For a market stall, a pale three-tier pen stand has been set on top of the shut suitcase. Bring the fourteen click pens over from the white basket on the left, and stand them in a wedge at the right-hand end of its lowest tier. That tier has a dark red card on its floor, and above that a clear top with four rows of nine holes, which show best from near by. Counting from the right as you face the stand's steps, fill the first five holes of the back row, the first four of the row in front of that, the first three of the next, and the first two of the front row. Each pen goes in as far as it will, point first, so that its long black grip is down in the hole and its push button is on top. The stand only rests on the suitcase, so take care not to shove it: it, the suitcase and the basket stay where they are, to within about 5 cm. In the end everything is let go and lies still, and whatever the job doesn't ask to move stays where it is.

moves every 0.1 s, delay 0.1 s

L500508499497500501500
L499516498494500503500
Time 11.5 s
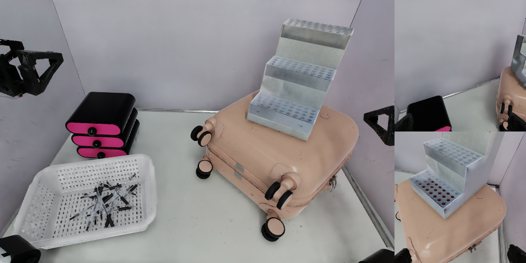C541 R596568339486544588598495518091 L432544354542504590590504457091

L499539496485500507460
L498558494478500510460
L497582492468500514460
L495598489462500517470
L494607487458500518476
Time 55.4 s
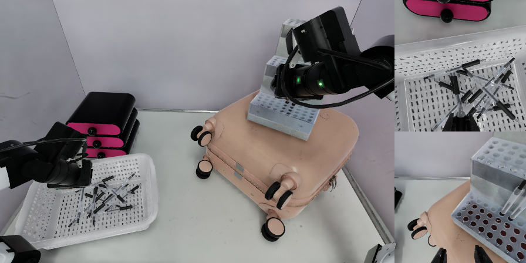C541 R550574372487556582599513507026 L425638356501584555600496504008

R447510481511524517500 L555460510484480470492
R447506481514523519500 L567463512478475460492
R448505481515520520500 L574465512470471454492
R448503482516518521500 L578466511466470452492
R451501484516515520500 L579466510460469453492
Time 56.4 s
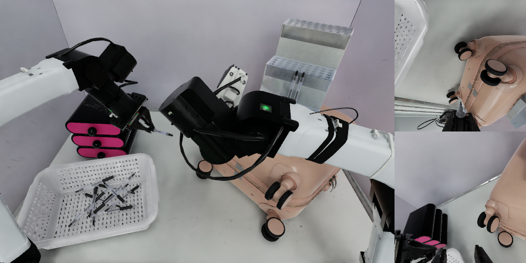C541 R506579357492531595584553490026 L474609374553583516549455574008

R484504493505505502500 L539478493468488484492
R489505494504504499500 L531482492474492488492
R496506496503504496500 L521490488481496492492
R500508496502503494500 L515493486486499495492
R502509497502503494500 L510497485490501497492
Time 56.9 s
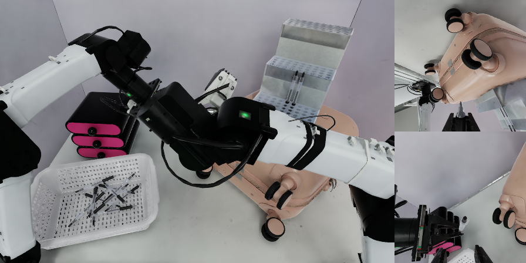C541 R499577356492526596579561490026 L486603377565576503530471591008

R502510497501502493500 L509497486493502497492
R501510497501502493500 L508498487494502497492
R501510496501502493500 L508498488495502497492
R500509497501501493500 L508498488495502497492
R500507498501501495500 L507499489496502498492
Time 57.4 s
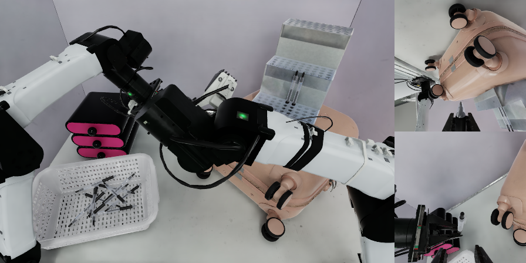C541 R499578355494526596580559489026 L487602376565576500529475592008

R501503499 L504500493497502499492
R502501501 L501501496
R501502501
hold
R500502500 L499501502
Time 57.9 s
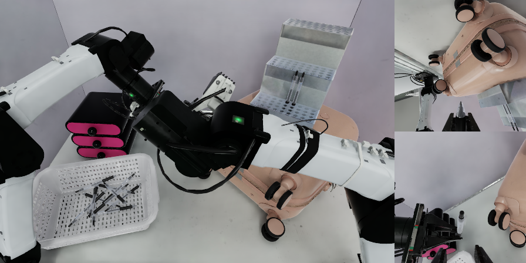C541 R500579355496525597582557489026 L488602373567574496531477593008

R500502500 L499501502
R500502500 L499501502
L499500502
L500500502
L500500502
L499499502
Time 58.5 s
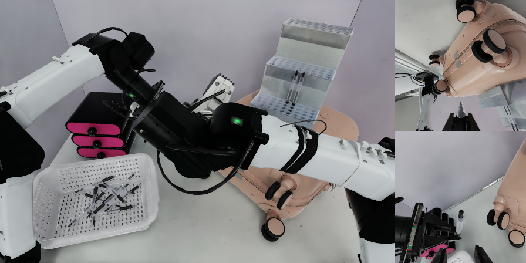C541 R500580355496525597582556489026 L488602373566575496531478593008

L499498502
L499498502
L499498501
hold
hold
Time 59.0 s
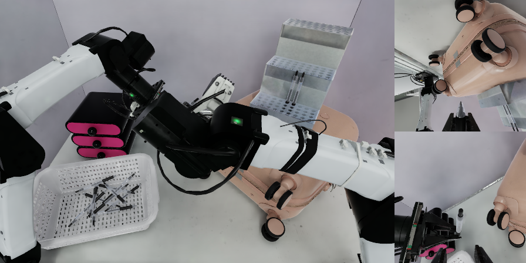C541 R500580355496525597582556489026 L488602373566575496531478593008

hold
R500500504
R500501508
R501502515
R501501521
R503498526
R504495528499499503500
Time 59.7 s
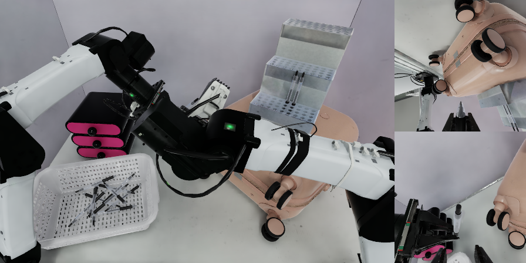C541 R499584358498525597583554488026 L488602373566575496531478592008

R503492523499497504500
R501490518499496504500
R500489511499496504500
R500487507499496504500
R502488505499497503500
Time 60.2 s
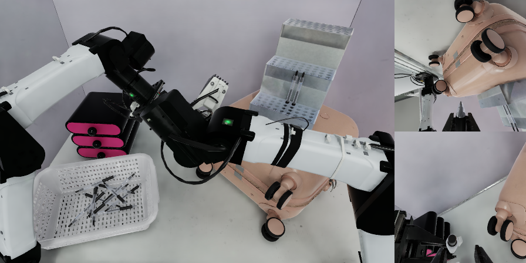C541 R499586366498525597583554488026 L488602373566575496531477592008

R502488503499497503500
R502488503499498503500
R502488502499498503500
R503488502499498503500
R503488502499498503500
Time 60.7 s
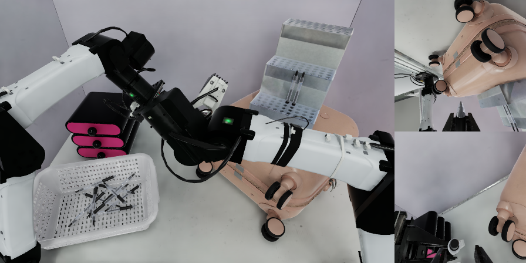C541 R499586366497526597583554488026 L488602373566575496531477592008

R503488501500498503500
R502489500
R501492499
R499498500
R497502500
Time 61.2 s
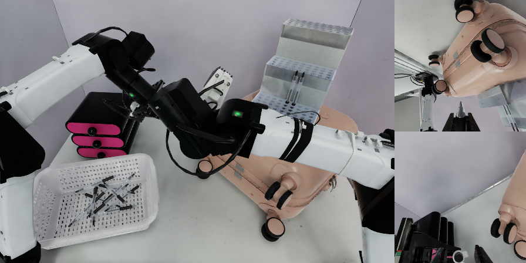C541 R500582366495526596582556489026 L488602373566575496531477592008

R497503500
R498504500
R498504500
R498504500
R498504500
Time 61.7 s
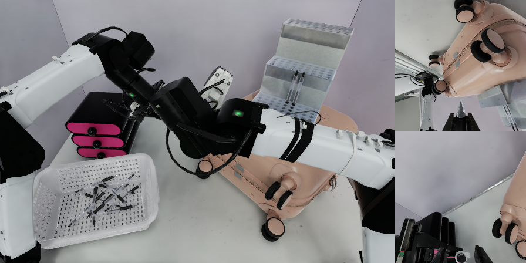C541 R500581366495526597582557490026 L488602373566575496531477592008

R498505500
R499504500
R499504500
R499504500
R499504500
R499504500
R499504501
R499504501
R499504501
R499504499500501499474
R499505498500501499474
R500504499500501499486
R502504500500501499492
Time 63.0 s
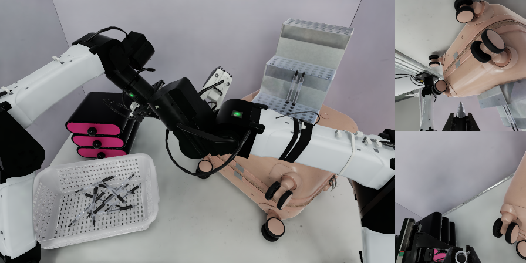C541 R500582366495526597581557489009 L488602373566575496531477592008

R502504500500501499492 L498498500500500500516
R502504500500501499492 L496496500500500500516
R506497500 L492492500500500500514
R511491501 L488488499
R530477503497500494492 L483491497502501502500
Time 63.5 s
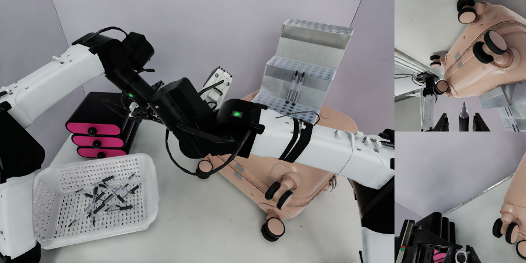C541 R500582366495526596582557489009 L487602373565576495531479593023

R548463504495498489492 L479497494503501505500
R573448506492494483492 L474511487504503510500
R593434506490491480492 L469523481506504514500
R605432504489487477492 L464535479506506518500
R606439500488484475492 L462539480508507521500
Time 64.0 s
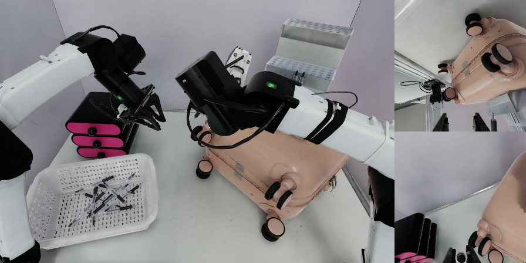C541 R517573371498534594591540487009 L478605369558581495535480592023

R600462498488481473492 L463540485509509521500
R592481498487478471492 L462542486509509522500
R581496497489476473492 L463542486509511522500
R572502496491476476492 L463542485510512522500
R557506499493477481492 L466540486509513522500
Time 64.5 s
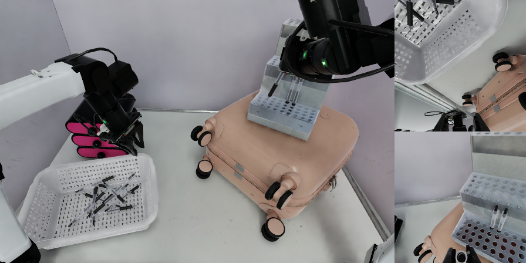C541 R562558375498548588599511497009 L461623359531595495549488586023

R544503503496478486492 L467538487509514521500
R530504512498481491492 L470534490508513519500
R520505518499483495492 L472532491507512518500
R508500521502486499492 L477526494506511515500
R500496522504488502492 L481522495505510514500
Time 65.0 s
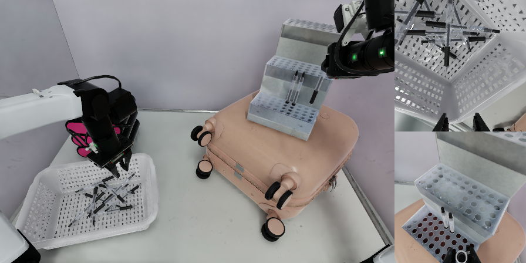C541 R582563379495556583600498508009 L449636352509600497563497578023

R493495521505490502492 L485517498505508511500
R491497520504492503492 L488513498504507509500
R492496515504494502492 L492508500503505506500
R493493509504495503492 L495504501503503505500
R494491505505496503492 L497503501502502503500
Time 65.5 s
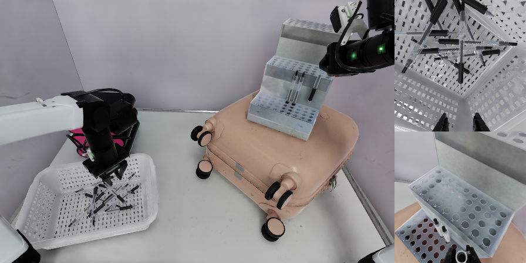C541 R582564385490556582599498514009 L445640351501600499568500574023

R495490503505496503492 L498503501502502503500
R496490503504497503492 L498503500501502503500
R496490502504497503492 L498502500501502503500
R497490501504498502492 L499502500
R497491500504499502492 L499502500
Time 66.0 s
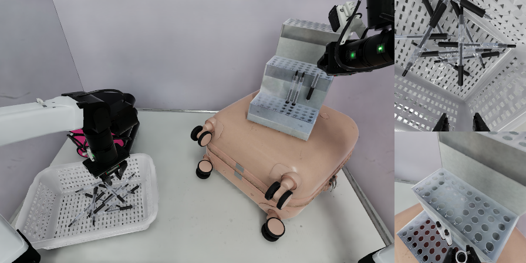C541 R581564386487554583599499516009 L445640352499600501569500572023

R499493500 L499502500
R500496498 L499502500
R501498497
R501499497
R501499497
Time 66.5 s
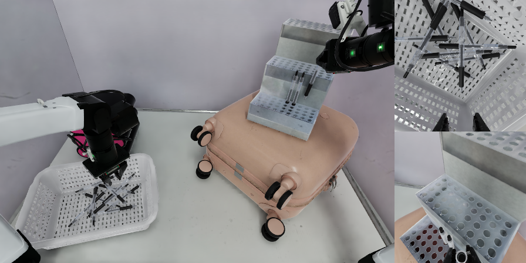C541 R580562387486552584599500517009 L444640352498600501569500572023

R501499497
hold
hold
R500502500
R500503500
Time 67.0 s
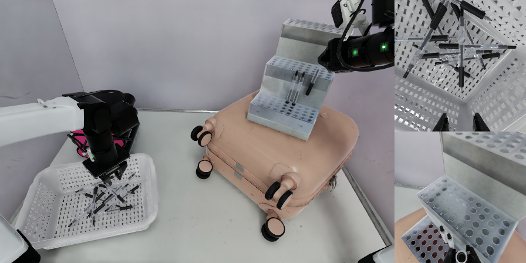C541 R581561386486551585599500517009 L444640352498600501569500572023

R500502500
R500502501
hold
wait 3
R500501500 L501506499500500499508
R499501500 L502513499500500499508
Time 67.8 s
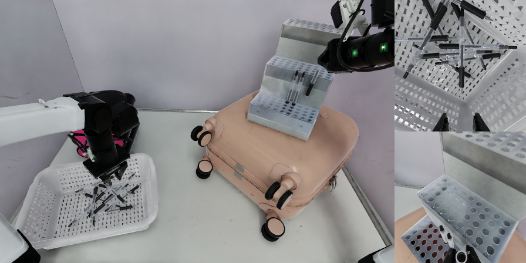C541 R581562386486552584599500517009 L444641352498600501569501572024

R498504500 L503524498500501499505
R497507501 L504531499
R497513501 L506534501
R496518501 L507534503
R497516501503500501492 L507529505502500497500
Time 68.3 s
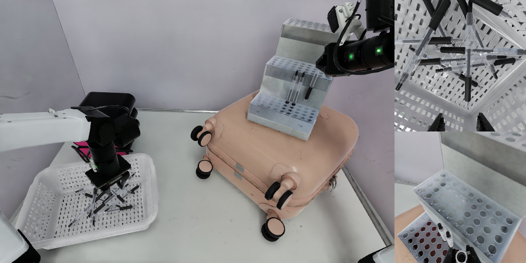C541 R580566386487555583599499516009 L443651350496600498570504572030

R498511501505500502492 L507524506502500497500
R498513501504500502492 L507517505502500497500
R497520504 L506513505502500497500
R497526506 L505510503502500497500
R496532506 L504510502
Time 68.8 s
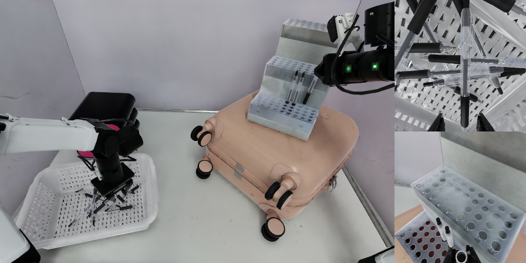C541 R581569385486549586599500516009 L444659351497600500570502572030

R496536507494500499492 L504509501
R497533506493500498492 L503509501
R499522505493500498492 L503507501
R499519506491500497492 L503506500
R499518507491500497492 L503504500
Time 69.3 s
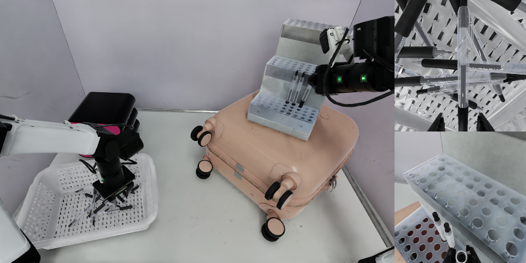C541 R580577387486552584599500517009 L444663351498600501570501572030

R498513505492500498492 L502502499
R499504501495500499492 L502501499
L502501499
L502501499
L502501499
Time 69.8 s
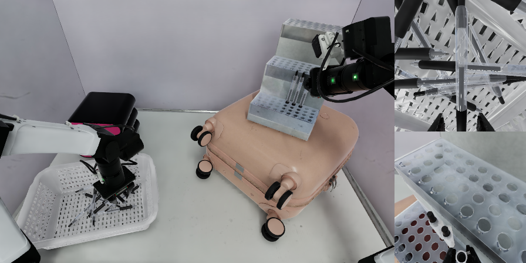C541 R579580389487558581599499517009 L445663352498600501570500572030

L501501499
hold
hold
hold
hold
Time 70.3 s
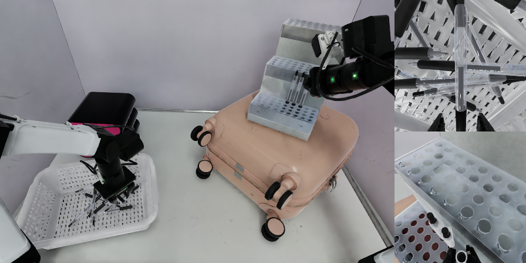C541 R579580389487559580599499516009 L445663351499600501570500572030

R500501499500500500514 L500500499500500500470
R500501499500500500509 L500500499500500500470
R500501500500500500507 L500499500500500500484
R500498501 L500499500500500500493
R500497502 L500499500500500500493
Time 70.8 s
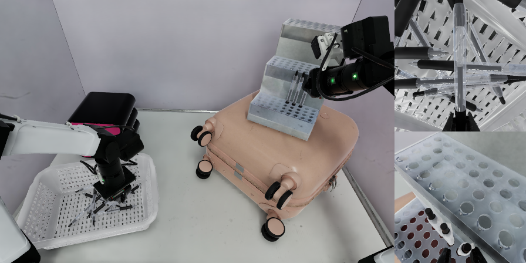C541 R579581388487560579599499516017 L445664351499600501570500572008

R499497502 L500499500500500500493
R499497502
R500495499
R500494497
R501489490 L500494500
R503484483 L501489501
R503480477502500502500 L501475501
R500477472502499503500 L501461502
R487480470500497506500 L502449503
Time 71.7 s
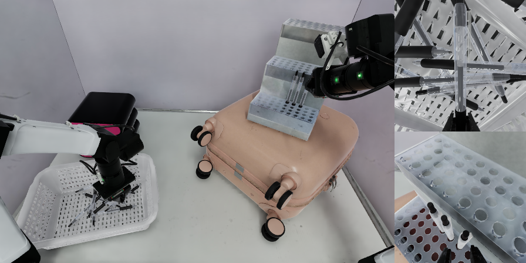C541 R580579385487559579599500516017 L445662351498600500570502572008

R476486470498495509500 L501442502
R459492469495493514524 L502439498501501499493
R449496466492491518524 L504439494500502500493
R440495463490490521516 L514436491505512497493
R438492461490490522500 L522434488510521494493
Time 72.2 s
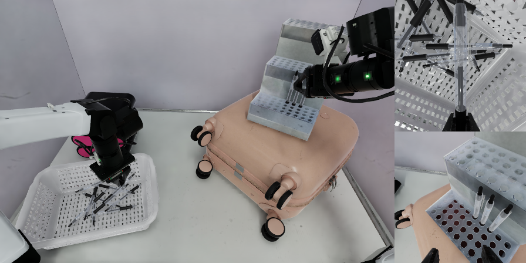C541 R567574375473558576596512525040 L448643353501600503571497570008

R437492461488490522500 L532433486519535490493
R437494463486490521500 L539433488526546486493
R437496465484491519500 L544438492533553485493
R436499466482491517500 L548443496538556484493
R439501467482492514500 L554445502544556484493
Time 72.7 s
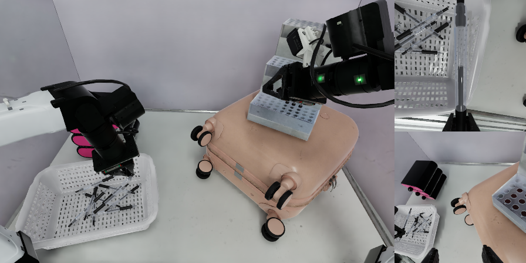C541 R539569360446556562584541536040 L464620346524595522594471520008

R443501469483493512500 L557448505548555484493
R452501472486495510500 L556450506551551485493
R457501475487496508500 L557448508553548484493
R466501480490497506500 L554446508551541483493
R471500484492498504500 L551444508548535483493
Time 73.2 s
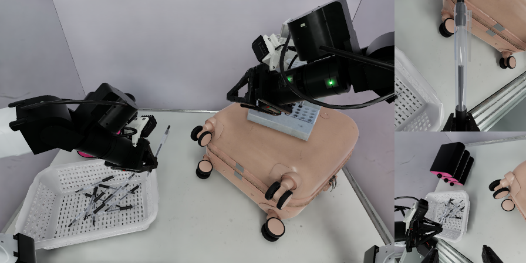C541 R521569350435557550575556535040 L480609343555576535580465451008

R479502488495498502500 L545446507541527483493
R485502490496499500500 L539449505536522484493
R488506496 L531454504527515486493
R489508501 L525459502521511488493
R487514507 L518466502514507489493
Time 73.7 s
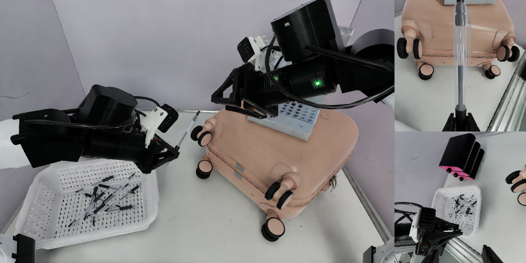C541 R514568347431557546572560534040 L493599343574555539556482419008

R484516510 L513472503510504491493
R481517512 L510476504507502492493
R479518513 L508478503506502492493
R482517512 L508479503505501492493
R485516510 L508479503505501492493
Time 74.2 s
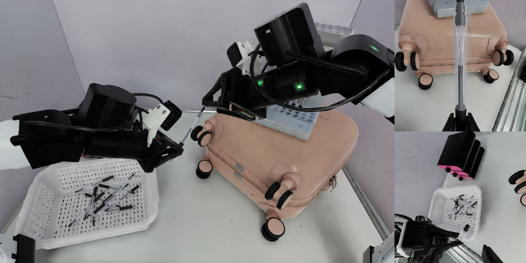C541 R509572350432558545573560533040 L495596343577550540552486416008

R489514508 L507481503504501493493
R492511506 L505484502503501494493
R494511505 L503488501502501496493
R495511504 L502492501
R495511503 L500494500
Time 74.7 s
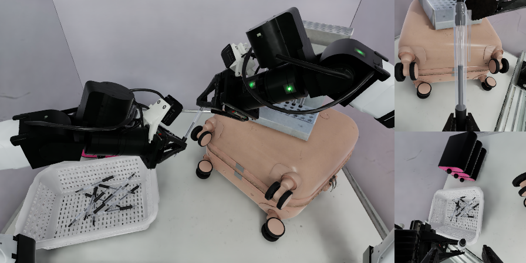C541 R507573351431557545572560533040 L497593343580545540551486415008

R495511503 L499496501
R496511503 L499497501
R497508502
R499503501
hold
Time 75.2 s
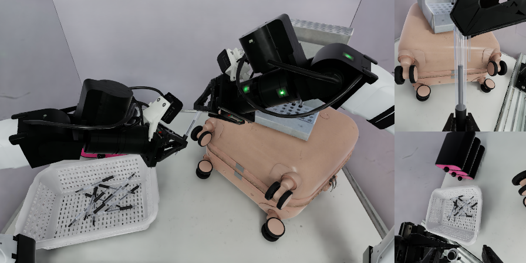C541 R506576351433559545574559533040 L498591343581543540550486415008

R501497501 L498501500
R501498500
R501498500
R501498500
R502498500
R502498500
R501498500
R501498500
R501498500
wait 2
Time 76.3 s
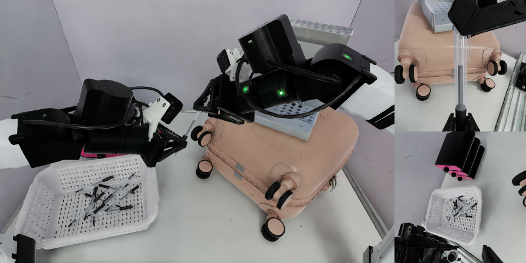C541 R506576352433559545574559533040 L497591343580544540550486415008

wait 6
R499497498
R498496498
R497495497500500501460
R496498498500500500460
R496502498499500499476
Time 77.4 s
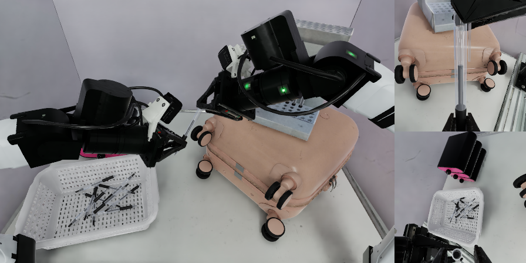C541 R506574352432557546573560533016 L497591343581544540550486415008

R497504499499500498492
R497505498499500498492
R497505499499500498492
R498505499 L498500500500499500516
R498505499 L496499498500499500516
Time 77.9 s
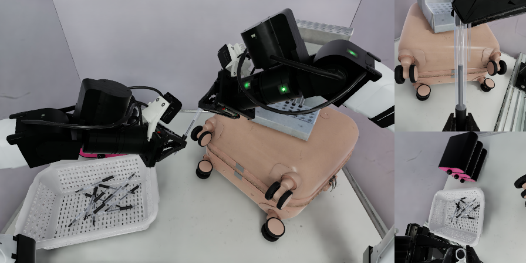C541 R506573352432557546572560534009 L497591343581544540550486414008

R502502500 L490497496500499501515
R507497501 L484496494
R527488506504502497492 L474504495499497505500
R546480512508505496492 L466514498499495509500
R570475518514508491492 L454535503498492516500
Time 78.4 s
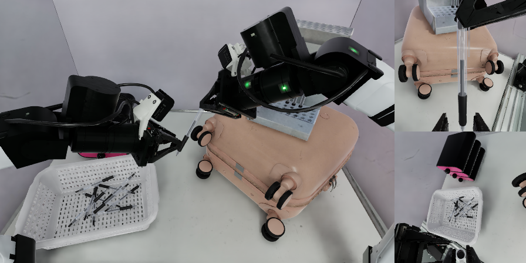C541 R507573352434559546574558533009 L493588341581543540550486415023

R592467523520512487492 L444553508498490522500
R603467523523513482492 L435569510495489528500
R605475522523514477492 L431573510494489530500
R601490523520514472492 L429573509491490529500
R597502524517514469492 L427573507490491528500
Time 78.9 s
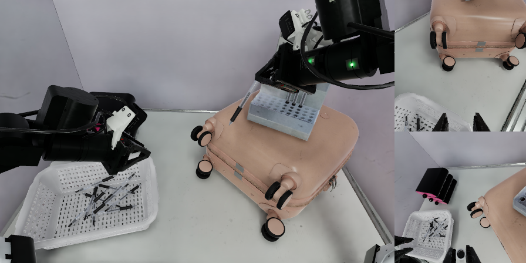C541 R539560361450552569586541530009 L472601345565558549563495422023

R589510523512512469492 L427572505487493526500
R582510521510510471492 L429571502485495524500
R569508522507507476492 L435567499483497521500
R559509524505504480492 L440565496481499517500
R543508527504500486492 L450558493482502513500
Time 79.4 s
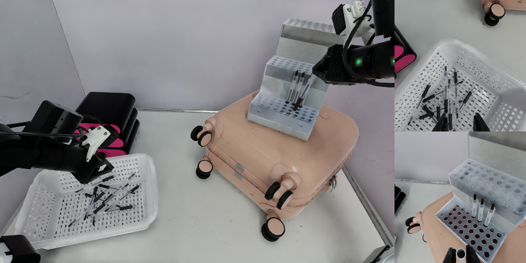C541 R575561371484553583599507514009 L441625352535580549576506436023

R530509530502496491492 L457553492482503510500
R513507528502493495492 L467546490483505507500
R503506528502493498492 L474541490485505505500
R495507524502493499492 L483533489487506502500
R495506520502493500492 L488528488489505501500
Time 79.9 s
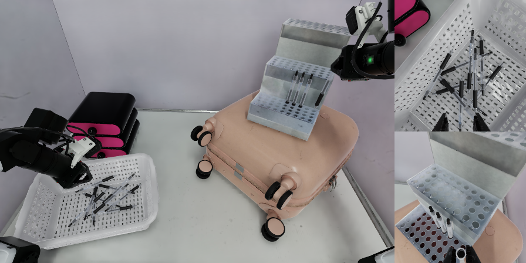C541 R585563380490554584599500512009 L425638354525589539579505438023

R497504514502495500492 L496521488491505500500
R497502509502496500492 L500518487492505500500
R496503507501496500492 L503515488492504499500
R496504506501496500492 L503515488492503499500
R496504506500496500492 L503515488492503499500
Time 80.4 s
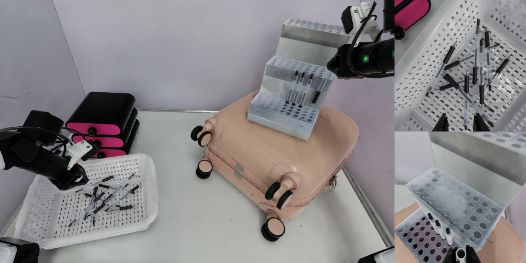C541 R585563382488553584599499514009 L424640354524590536577505437023

R496504505501496500492 L503514488493503499500
R497504505 L502513489493502499500
R498503503 L501509491495501499500
L501504495
R500497500 L500501498
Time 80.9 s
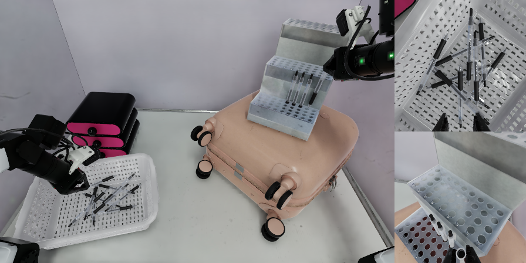C541 R584565384486553584599499517009 L424643352526592531576500435023

R501498499
R501499498
R502499498
R501499498
R501499498
R501499498
R501499498
R501499498
R501499498
R501499498
R501499498
R501499498
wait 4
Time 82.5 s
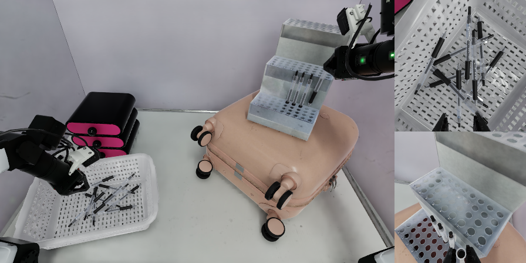C541 R584565384485552584598499518009 L424643351526592530576499435023

hold
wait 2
R500499500 L504506498493499504494
R499500499 L509513495486499508494
R498501499 L513525493478497515495
R497502498 L517529493475496521500
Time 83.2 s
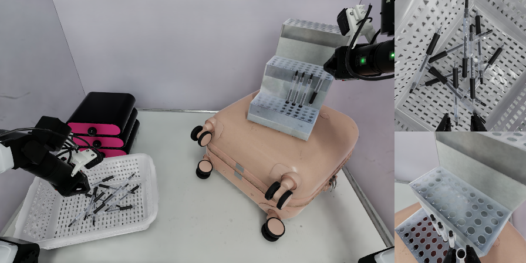C541 R585564383485552584598499518009 L427648349522596518575496434018

R497507499 L512531496481494521500
R497513500 L506529498488494518500
R496519502 L499524501495494512500
R495520505 L497520505500495507500
R495522506 L498517507502496504500
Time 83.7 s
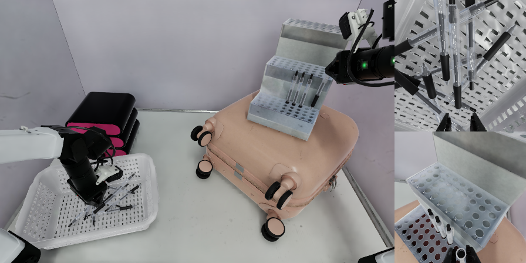C541 R585566382486552584599499517009 L430659346504600499577496436018

R494527508 L499516504502497503500
R493532510497500499492 L499514504501498503500
R493536511494500499492 L500513503501499503500
R493539513490499498492 L500512503
R493542513486499497492 L499512502
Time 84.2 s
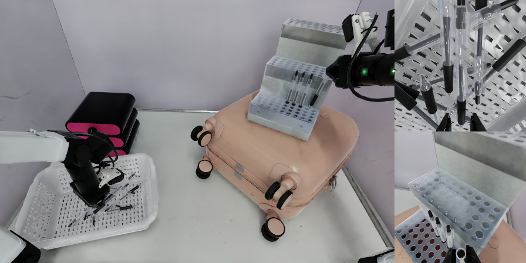C541 R585566382486545588599499516009 L430664347503600500578498437018

R493543513483499497492 L499510501
R493544514482499496492 L499509501
R493543511482499496492 L499507501
R494544507482499497492 L499505501
R495545503482499497492 L499504500
